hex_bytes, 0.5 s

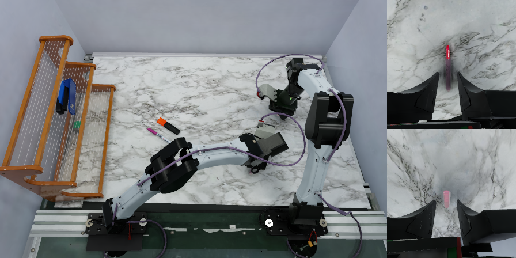R 367 928 596, -20 98 3, 18 0 98, 46. L 223 931 382, 25 86 45, 93 -9 -35, 38. Camera 951, 0 87 49, 100 0 0

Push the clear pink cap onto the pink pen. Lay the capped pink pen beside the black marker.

7FA7FF81980080080074F7F08048138008008008AF
